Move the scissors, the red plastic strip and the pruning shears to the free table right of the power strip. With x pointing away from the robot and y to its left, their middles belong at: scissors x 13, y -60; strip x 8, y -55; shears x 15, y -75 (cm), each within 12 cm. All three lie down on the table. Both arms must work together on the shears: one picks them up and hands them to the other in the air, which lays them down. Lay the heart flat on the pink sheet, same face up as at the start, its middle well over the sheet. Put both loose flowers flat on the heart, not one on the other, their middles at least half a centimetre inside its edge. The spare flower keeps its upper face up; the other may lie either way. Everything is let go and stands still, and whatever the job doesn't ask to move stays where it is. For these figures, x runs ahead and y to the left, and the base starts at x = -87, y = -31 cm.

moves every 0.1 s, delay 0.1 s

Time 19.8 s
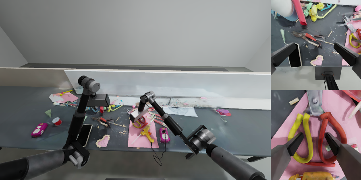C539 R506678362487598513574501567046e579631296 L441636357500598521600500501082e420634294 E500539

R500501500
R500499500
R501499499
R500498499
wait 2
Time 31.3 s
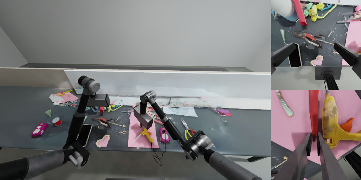C539 R516667344500600500564500423008e576634292 L441636357500598521600500501082e420634294 E500539

R519467493500487500493e519494515
R535479488500485500493e532502509
R547488484501484500493
R555497480500485500493
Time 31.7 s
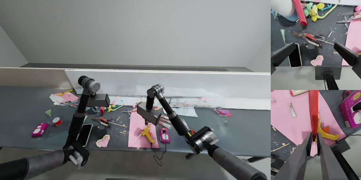C539 R529656339499600500580500440008e586633295 L441636357500598521600500501082e420634294 E500539

R558500478500484500493
R561502476501483500493
R562502476501483499493
R562502477500484499493
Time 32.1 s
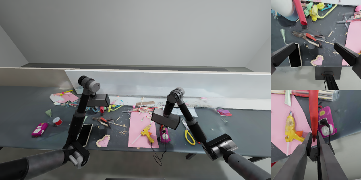C539 R551656330499600500592501461008e605638291 L441636357500598521600500501082e420634294 E500539

R559501478500484500493
R551507480500485500493e546505473
R545513483500486499493e542504471
R532525487500493499493
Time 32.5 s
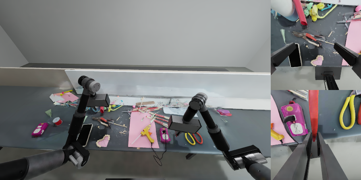C539 R576659320499600500599501488008e628641279 L441636357500598521600500501082e420634294 E500539

R522535491
R514536493
R507535495
R503525497
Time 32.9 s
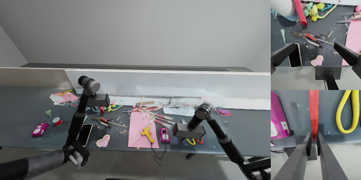C539 R582671319499600501599501488008e638643269 L441636357500598521600500501082e420634294 E500539

R502515497
R501509499
R501506500
R500503500
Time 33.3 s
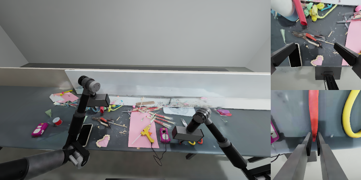C539 R582677318499600501599501488008e639644265 L441636357500598521600500501082e420634294 E500539

hold
hold
hold
R500501500500500500518 L499502500500496500471
R500500500500500500518 L498504501499493500471
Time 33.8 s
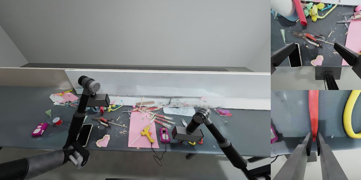C539 R582678318499600501599501488014e640644264 L441636357500598521600500502072e420634294 E500539

R500494500500500500505 L496509501497486498491
R500488500 L494514500496479497500e497502498
R500474500499504502500 L493518500495474497500e496503498
R500462501498509503500 L491519501495470498500
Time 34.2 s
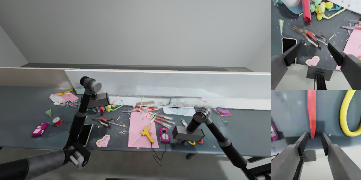C539 R583673317499600499599500486026e637644268 L439642358497599515594497533055e422635292 E500539

R497452503497517504500 L492520501495469497500
R494444504496523506500 L492520501494470496500
R484448508496524507500 L493520500494470496500e499501498
R487475507498513504500e480495520 L497511500497483498500e492501501
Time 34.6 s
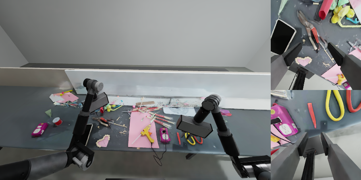C539 R582653318492600495591505460026e631642276 L436649358498600507572497569054e426635290 E500539

R494494503e502495507 L497503500499497501500e497500501
Re511495503 Le500500500
Re512494503 Le500500500
R490483504498511502500 L498509501498486498500
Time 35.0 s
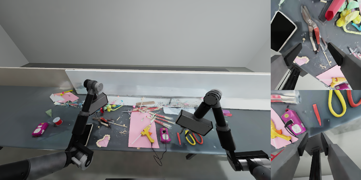C539 R579649319489599494588507454026e626640283 L435651358497600505566498575054e424636290 E500539

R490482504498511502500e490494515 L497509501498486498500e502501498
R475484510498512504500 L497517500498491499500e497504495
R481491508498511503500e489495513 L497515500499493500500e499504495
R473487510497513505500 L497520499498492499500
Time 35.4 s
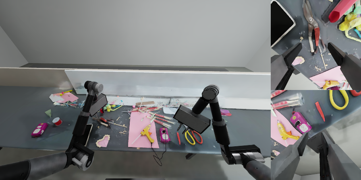C539 R571643322483598493578509438026e619638288 L434657358499600502552499585054e424637288 E500539

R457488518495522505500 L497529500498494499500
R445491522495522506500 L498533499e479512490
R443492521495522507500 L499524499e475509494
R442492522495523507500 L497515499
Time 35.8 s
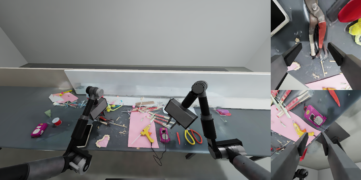C539 R551639330473596493551508414026e603637293 L433669359500600500546500589054e421640285 E500539

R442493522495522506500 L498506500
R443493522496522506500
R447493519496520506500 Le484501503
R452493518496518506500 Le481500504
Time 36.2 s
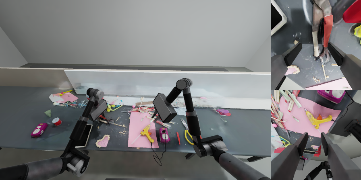C539 R530637339464593497522505403026e587635294 L433670358500600500547500589054e418641284 E500539

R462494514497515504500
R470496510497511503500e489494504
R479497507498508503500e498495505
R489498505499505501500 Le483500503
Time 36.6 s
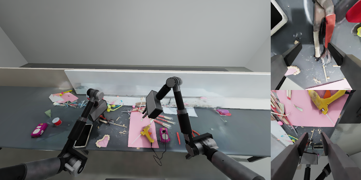C539 R515635345458591501500501400026e577632294 L433671358499600499547501588054e414641285 E500539

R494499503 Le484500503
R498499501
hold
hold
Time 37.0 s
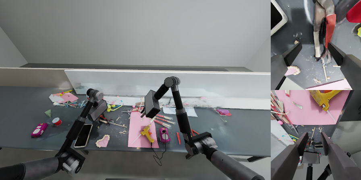C539 R513634346458591501497500400026e576632294 L432671358499600499546501589054e411641286 E500539

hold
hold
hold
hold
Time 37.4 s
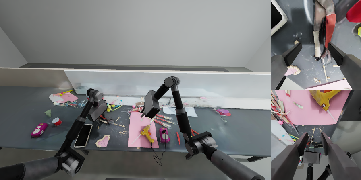C539 R512634346457590502497500400026e577631295 L433671358499600499547501588054e411641286 E500539

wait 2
L501500506
L501500512500499500500
L501500512
L501500511
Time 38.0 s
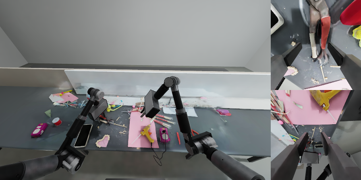C539 R512634346457590502497500400026e577631295 L433671361499600500546501589054e410640288 E500539

L500499506e492496506
Le492499502
hold
hold
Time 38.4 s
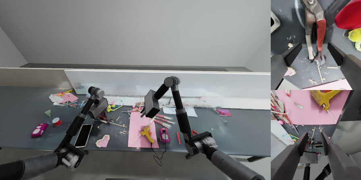C539 R512634346457590502497500400026e577631295 L433671363500600499546501589054e409638290 E500539

hold
L500502500
L500504500
L500504499500501500500
L500503499
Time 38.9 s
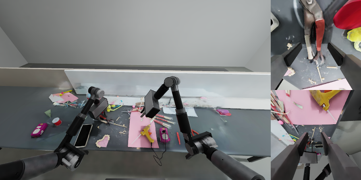C539 R512634346457590502497500400026e577631295 L433671364500600500546500589054e408638290 E500539

L500504499e491500500
L500504500e490500500
L499504500
L500504500
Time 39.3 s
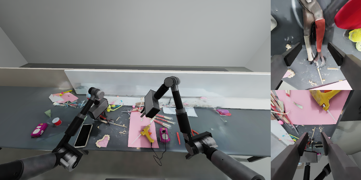C539 R512634346457590502497500400026e577631295 L433672364500600500547500588054e406638290 E500539

L499503500
L500503499
L500504499
L500505500
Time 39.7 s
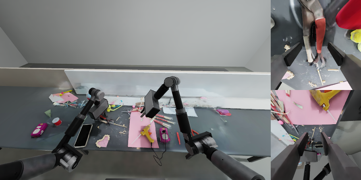C539 R512634346457590502497500400026e577631295 L433674364500600500547500588054e406639289 E500539

L500505500e493500500
L500503500e492500500
L499503500
L500504500
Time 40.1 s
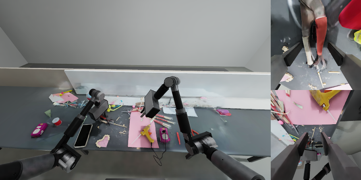C539 R512634346457590502497500400026e577631295 L433676364500600500547500588054e404639289 E500539

L500504500
L500503499
L500503499
L500504500
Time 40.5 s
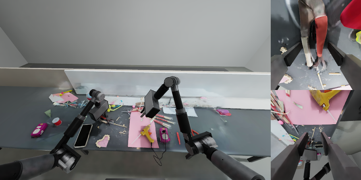C539 R512634346457590502497500400026e577631295 L433677364500600500547500588054e404639289 E500539

L499503500
L500503500
L500504500
L500503499
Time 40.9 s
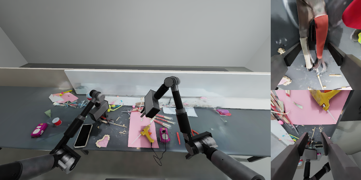C539 R512634346457590502497500400026e577631295 L433678364500600500547500589054e404639289 E500539

L500500500
hold
L500500499
L500499499
hold
L500499500500500500460
L500499500500500500460
L500499500500500500460
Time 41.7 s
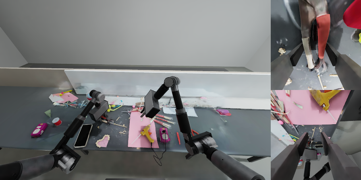C539 R512634346457590502497500400026e577631295 L433678364500600500547500589042e404639288 E500539

L500499500500500500460
L500498500500500500460
L500497499
L501488496
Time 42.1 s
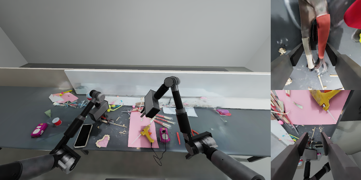C539 R512634346457590502497500400026e577631295 L433678363499600500547501588042e404639289 E500539

L503479494
L511466490
L518457485
L530459485501497499490
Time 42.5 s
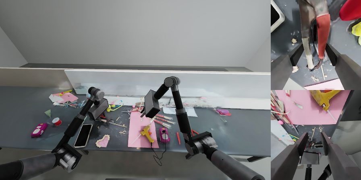C539 R512634346457590502497500400026e577631295 L437664358499600499546501589042e409637291 E500539

L537467486501494500490
L548477487500490500490e532491507
L557484489500487499490e534490505
L559486489500486500490
